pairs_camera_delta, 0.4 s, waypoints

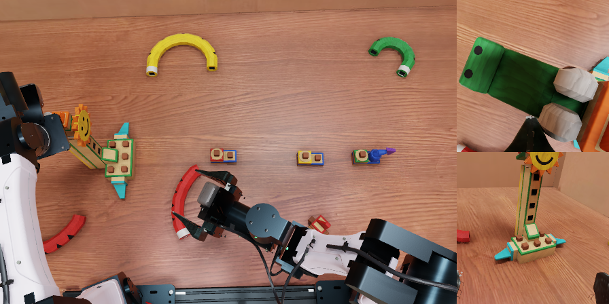R -77 83 766, -87 -39 30, 45 -88 17, 92. L -350 -26 734, -25 -7 97, 93 -31 22, 0. Camera 908, -1 -34 -94

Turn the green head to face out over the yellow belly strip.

R: grip=+1 | L: position x=-1 y=-2 z=+2 rotation rx=+0.3 ry=+0.1 rz=-1.0
